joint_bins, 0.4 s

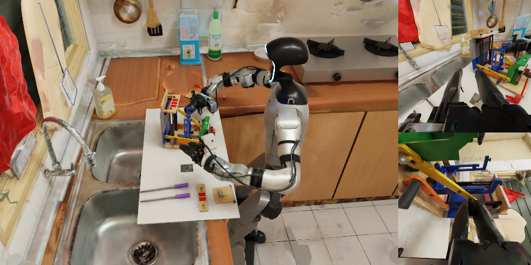R joints -61 -51 70 48 -29 -59 -29, 376 -70 97, 45 89 -3, 10 -1 100, 8. L joints 5 60 1 -11 -51 -3 -30, 323 186 141, 78 -62 -5, -62 -77 -18, 23. Camera 143 1033 919, 12 -76 -64, -99 -16 0

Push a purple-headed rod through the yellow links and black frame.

126 131 129 136 136 122 138 0 128 128 128 128 128 128 128 81
